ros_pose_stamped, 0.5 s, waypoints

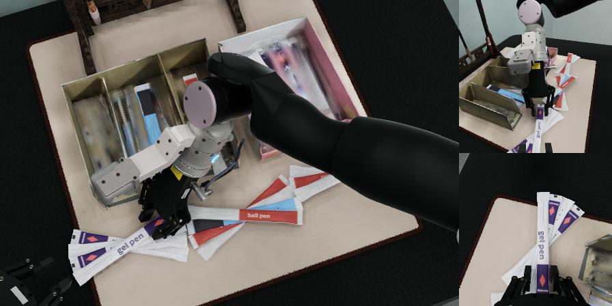R 422 96 39, -30 51 -81, 93 34 -13, 28. L 365 228 147, 40 -79 -47, -89 -46 1, 28. Camera 179 49 1000, 31 -9 -95, -28 -96 0
right_pose: {position: {x: 0.4223, y: 0.0964, z: 0.0387}, orientation: {x: -0.562, y: -0.767, z: -0.124, w: 0.284}}
right_gripper: {position: 0.0277}
left_pose: {position: {x: 0.3648, y: 0.2277, z: 0.1471}, orientation: {x: 0.733, y: -0.444, z: 0.438, w: 0.272}}
left_gripper: {position: 0.0279}

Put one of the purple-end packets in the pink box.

right_pose: {position: {x: 0.4232, y: 0.0980, z: 0.0274}, orientation: {x: -0.565, y: -0.767, z: -0.124, w: 0.279}}
right_gripper: {position: 0.0230}
left_pose: {position: {x: 0.3650, y: 0.2277, z: 0.1473}, orientation: {x: 0.733, y: -0.444, z: 0.438, w: 0.272}}
left_gripper: {position: 0.0277}
